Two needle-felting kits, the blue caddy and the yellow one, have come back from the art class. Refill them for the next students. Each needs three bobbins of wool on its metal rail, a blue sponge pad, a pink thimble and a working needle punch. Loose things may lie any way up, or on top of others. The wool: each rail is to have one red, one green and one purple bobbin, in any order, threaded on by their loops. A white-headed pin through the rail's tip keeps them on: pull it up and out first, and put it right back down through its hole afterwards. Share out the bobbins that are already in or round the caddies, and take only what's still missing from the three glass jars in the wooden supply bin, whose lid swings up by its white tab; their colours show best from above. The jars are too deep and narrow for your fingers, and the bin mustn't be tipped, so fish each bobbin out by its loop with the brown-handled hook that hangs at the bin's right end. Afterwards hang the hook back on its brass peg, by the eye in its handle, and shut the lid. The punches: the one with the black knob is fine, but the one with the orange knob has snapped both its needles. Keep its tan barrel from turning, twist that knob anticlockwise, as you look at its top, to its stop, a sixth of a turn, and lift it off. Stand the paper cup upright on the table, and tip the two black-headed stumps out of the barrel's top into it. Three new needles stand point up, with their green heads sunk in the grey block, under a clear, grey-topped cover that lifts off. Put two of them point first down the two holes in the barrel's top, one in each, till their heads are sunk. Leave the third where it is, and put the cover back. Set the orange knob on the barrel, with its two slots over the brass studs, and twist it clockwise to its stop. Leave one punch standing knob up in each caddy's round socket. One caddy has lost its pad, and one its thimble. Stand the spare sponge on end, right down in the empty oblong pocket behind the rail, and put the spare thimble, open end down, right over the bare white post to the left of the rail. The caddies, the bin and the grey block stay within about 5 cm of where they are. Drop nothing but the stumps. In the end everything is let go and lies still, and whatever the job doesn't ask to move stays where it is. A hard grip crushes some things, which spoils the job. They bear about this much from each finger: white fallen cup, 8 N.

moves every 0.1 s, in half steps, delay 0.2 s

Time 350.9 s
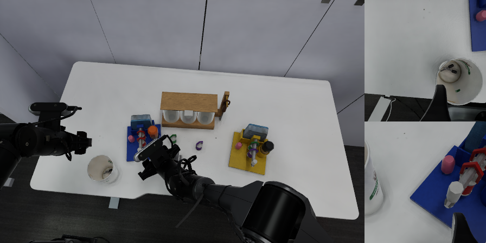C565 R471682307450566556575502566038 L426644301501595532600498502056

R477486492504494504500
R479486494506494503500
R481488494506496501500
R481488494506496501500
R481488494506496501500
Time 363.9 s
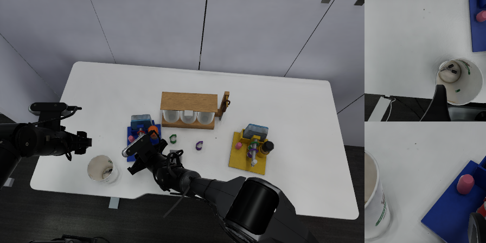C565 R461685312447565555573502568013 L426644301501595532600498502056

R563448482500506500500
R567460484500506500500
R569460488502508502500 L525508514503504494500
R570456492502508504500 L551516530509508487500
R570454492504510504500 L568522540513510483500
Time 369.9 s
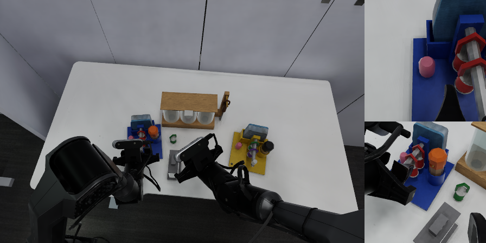C565 R500660301455565562582501558013 L461688314494564576600499509043

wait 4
L503514516
L505524528
L503524528
L501522530
L499520528
L499522528
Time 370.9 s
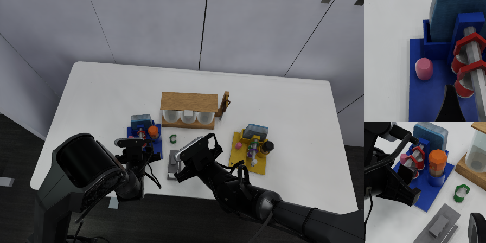C565 R500660301455565562582502558013 L461691316494565576600500508043

L498518524
L498516520
L498514520
L496514520
L496516520
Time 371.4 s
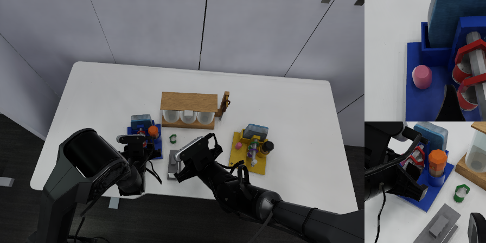C565 R500660301455565562582502558013 L461694320495565576600500507043

L497514516
L497510512
L497506508
L497506506
L499506506
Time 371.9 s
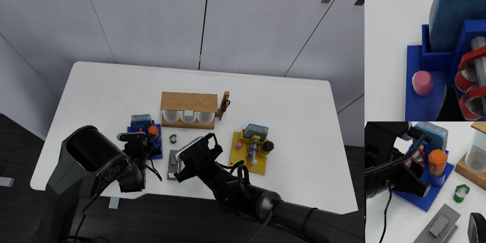C565 R500660301455565562582502558013 L461695322494565576600500508043

L497506506
L497504506
L497504506
L499504506
L497504506
L497504506
L497504506
L497504506
L497504506
L498504504
L498506504
L498504504
L498504502
L498504502
L496504504
L496504504
L496504502
L498504502
L498504502
L496504504
L496504502
L496504502
L498504502
L496504502500500500494
L496504502500500500494
L496504502500500500488
L496504502500500500488
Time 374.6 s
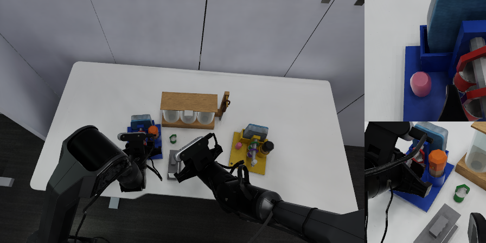C565 R500660301455565562582502558013 L462696322495564576600499507039

L496504502500498500488
L496504500500498500488
L496504500500498500494
L496504500500500500494
L496504500500500502494
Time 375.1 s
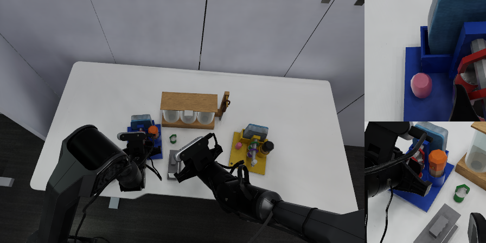C565 R500660301455565562582502558013 L461696323495564576600499507030

L496504500500500502504
L496504500
L496504500
L496504500
L496504500
L496504500
L496502500
L496502500
hold
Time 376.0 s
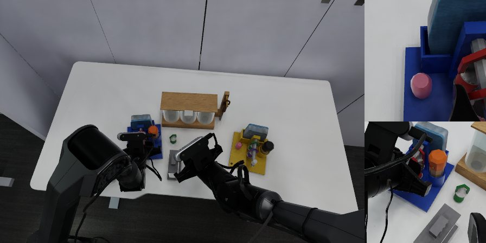C565 R500660301455565562582502558013 L461696323495564577600499507030

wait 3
R529502491498506500500 L500498496
R559502483498512500500 L501494490
R584506476498518500500 L501490486
R565508482498514500500 L503488488
R567508482498516500500 L504490482
R574506479498518500500 L506490475
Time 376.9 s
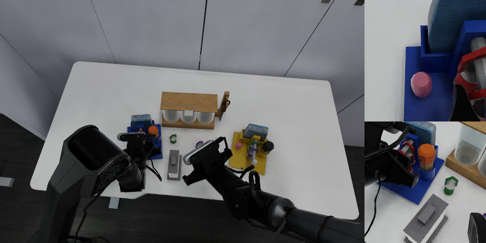C565 R508659299458564564584501554013 L461696322495564577600499507030

R590508474498520500500 L505492469
R566510480498516500500 L504490480
R566508480498516500500 L504490480
R572506477498518500500 L504490476
R590508472498522500500 L505492469
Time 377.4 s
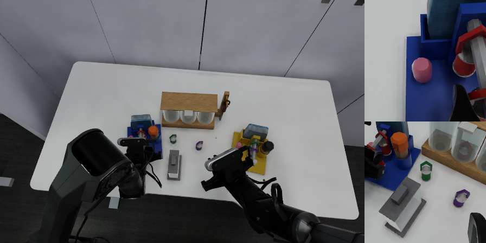C565 R521659295465564568589501545013 L462696318495565576600500506030

R566510480498516500500 L504492478
R568508480498516500500 L502492478
R574508477498516500500 L502494476
R588508472498520500500 L501494470
R566510478496516500500 L502496478
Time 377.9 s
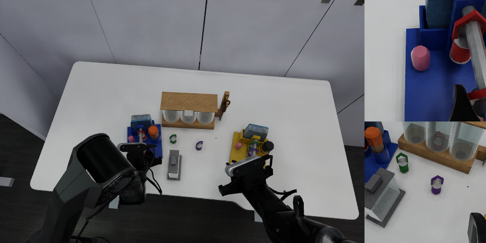C565 R534659291472564572594501535013 L462695313495564577600500506030

R566508476496516500500 L500496476
R574508475498516500500 L499498472
R587510468496518498500 L499498466
R564514472496514498500 L498498474
R532514481494506499500 L499494468498498498500
